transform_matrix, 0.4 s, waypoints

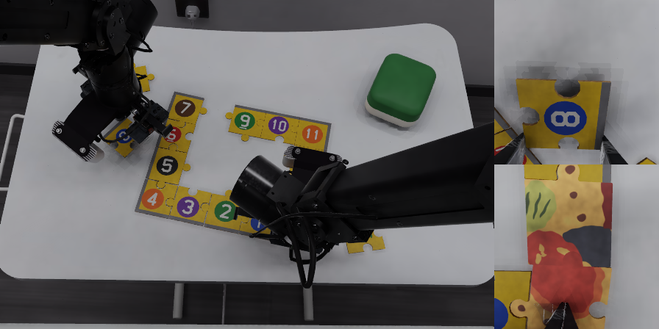R 214 -72 14, 29 -3 -96, -20 -98 -3, 0. L 371 174 27, 0 0 -100, 63 78 0, 50. Camera -12 10 711, 42 -2 -91, 0 -100 2
right matrix: 0.935 -0.201 0.292 0.214 -0.201 -0.979 -0.031 -0.072 0.292 -0.029 -0.956 0.014; gripper: 0.000
left matrix: -0.777 0.629 0.001 0.371 0.629 0.777 0.001 0.174 0.000 0.002 -1.000 0.027; gripper: 0.050

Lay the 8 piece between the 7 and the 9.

right matrix: 0.943 -0.210 0.258 0.207 -0.204 -0.978 -0.051 -0.080 0.263 -0.004 -0.965 0.005
left matrix: -0.166 0.986 0.000 0.394 0.985 0.166 -0.050 0.085 -0.049 -0.008 -0.999 0.042; gripper: 0.040
